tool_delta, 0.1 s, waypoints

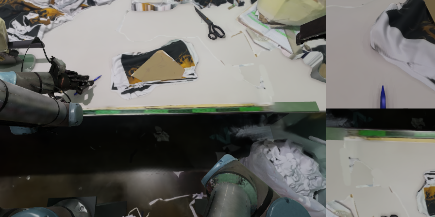R 340 313 311, -1 87 49, -100 0 -3, 88. L -312 703 449, 50 71 50, 71 0 -71, 32. Camera 733, 1 91 41, 100 -1 0

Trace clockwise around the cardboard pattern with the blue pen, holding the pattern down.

L498498501500500500501
